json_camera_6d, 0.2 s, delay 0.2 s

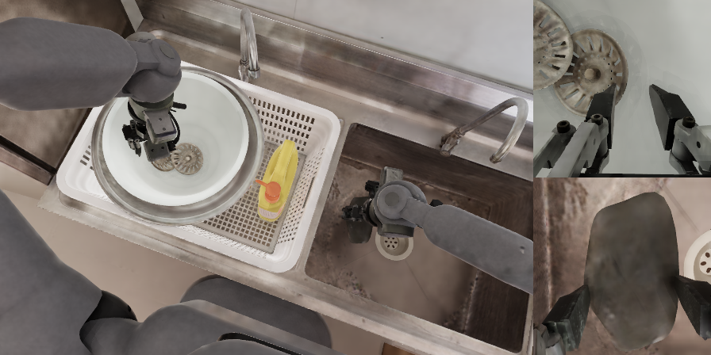R 250 113 994, -2 21 98, 99 17 -1, 69. L -278 -59 851, -30 39 87, -86 28 -42, 29. Camera 1078, 3 -28 -96
{"right": {"position": [0.250, 0.113, 0.994], "rotation": [0.167, -0.964, 0.208, 0.986, 0.168, -0.014], "gripper": 0.069}, "left": {"position": [-0.278, -0.059, 0.851], "rotation": [0.407, 0.879, -0.250, -0.862, 0.279, -0.422], "gripper": 0.029}}

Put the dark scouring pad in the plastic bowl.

{"right": {"position": [0.243, 0.084, 0.946], "rotation": [0.139, -0.973, 0.183, 0.989, 0.144, 0.014], "gripper": 0.028}, "left": {"position": [-0.278, -0.062, 0.850], "rotation": [0.409, 0.878, -0.248, -0.861, 0.283, -0.422], "gripper": 0.030}}
